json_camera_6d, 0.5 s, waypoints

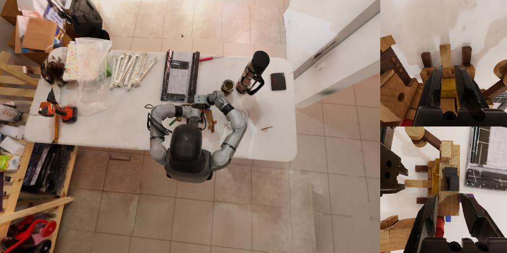R 60 -129 969, -50 17 85, -2 -98 19, 32. L 27 -34 995, 0 19 98, -99 -11 2, 17. Camera 1044, -1 -21 -98
{"right": {"position": [0.060, -0.129, 0.969], "rotation": [-0.868, -0.077, -0.491, -0.019, -0.982, 0.188], "gripper": 0.032}, "left": {"position": [0.027, -0.034, 0.995], "rotation": [-0.109, 0.975, -0.192, -0.994, -0.107, 0.020], "gripper": 0.017}}

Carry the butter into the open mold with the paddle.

{"right": {"position": [0.060, -0.129, 0.969], "rotation": [-0.868, -0.071, -0.492, -0.031, -0.980, 0.196], "gripper": 0.017}, "left": {"position": [0.012, 0.001, 0.988], "rotation": [-0.747, 0.661, -0.076, -0.661, -0.750, -0.032], "gripper": 0.000}}
